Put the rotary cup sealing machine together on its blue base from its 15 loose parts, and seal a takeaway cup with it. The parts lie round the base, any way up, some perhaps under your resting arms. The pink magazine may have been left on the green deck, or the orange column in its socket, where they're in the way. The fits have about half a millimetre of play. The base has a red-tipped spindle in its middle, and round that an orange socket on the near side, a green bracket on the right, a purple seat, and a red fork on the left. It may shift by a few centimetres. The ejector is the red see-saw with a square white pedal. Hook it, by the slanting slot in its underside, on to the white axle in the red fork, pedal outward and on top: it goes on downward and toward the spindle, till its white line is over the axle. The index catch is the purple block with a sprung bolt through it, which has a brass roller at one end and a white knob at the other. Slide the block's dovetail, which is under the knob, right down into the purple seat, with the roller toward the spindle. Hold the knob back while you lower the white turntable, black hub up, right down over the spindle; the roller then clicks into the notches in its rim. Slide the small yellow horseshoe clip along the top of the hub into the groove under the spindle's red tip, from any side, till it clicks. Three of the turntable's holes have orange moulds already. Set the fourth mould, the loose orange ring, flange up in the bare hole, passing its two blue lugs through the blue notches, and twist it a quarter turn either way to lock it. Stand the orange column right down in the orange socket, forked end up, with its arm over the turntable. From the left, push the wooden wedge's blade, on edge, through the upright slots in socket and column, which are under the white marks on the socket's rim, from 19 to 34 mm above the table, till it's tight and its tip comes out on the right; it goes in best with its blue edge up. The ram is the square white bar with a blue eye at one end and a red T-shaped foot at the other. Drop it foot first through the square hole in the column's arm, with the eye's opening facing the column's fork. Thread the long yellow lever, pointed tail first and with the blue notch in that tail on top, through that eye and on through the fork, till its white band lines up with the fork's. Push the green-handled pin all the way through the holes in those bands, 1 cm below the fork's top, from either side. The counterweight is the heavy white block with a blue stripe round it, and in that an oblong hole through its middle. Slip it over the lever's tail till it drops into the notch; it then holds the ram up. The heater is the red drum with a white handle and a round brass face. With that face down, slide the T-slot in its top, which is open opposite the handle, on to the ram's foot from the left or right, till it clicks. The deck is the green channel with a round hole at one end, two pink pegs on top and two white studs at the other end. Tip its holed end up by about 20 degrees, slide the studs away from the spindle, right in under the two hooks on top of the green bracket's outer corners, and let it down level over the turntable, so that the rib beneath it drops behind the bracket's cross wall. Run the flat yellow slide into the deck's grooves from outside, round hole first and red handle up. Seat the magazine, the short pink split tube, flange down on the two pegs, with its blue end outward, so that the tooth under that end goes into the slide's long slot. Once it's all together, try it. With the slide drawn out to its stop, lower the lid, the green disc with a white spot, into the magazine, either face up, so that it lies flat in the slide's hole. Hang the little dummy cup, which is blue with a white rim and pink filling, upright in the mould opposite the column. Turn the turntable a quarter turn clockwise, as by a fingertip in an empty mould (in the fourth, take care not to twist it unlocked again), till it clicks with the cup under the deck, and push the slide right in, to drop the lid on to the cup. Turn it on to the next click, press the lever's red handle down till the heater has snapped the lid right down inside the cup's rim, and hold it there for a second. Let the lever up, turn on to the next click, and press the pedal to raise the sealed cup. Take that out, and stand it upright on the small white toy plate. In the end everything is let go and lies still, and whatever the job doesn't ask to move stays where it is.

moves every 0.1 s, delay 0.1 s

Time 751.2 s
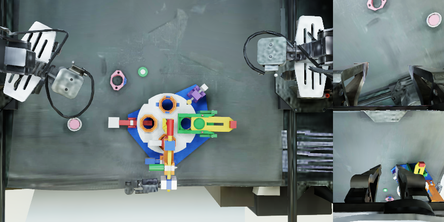C587 R572655279489599501497501400028 L444662281503600507548492587062

L529513496505522502500
L528514496504522502500
L527515496504521502500
L527515495504521502500
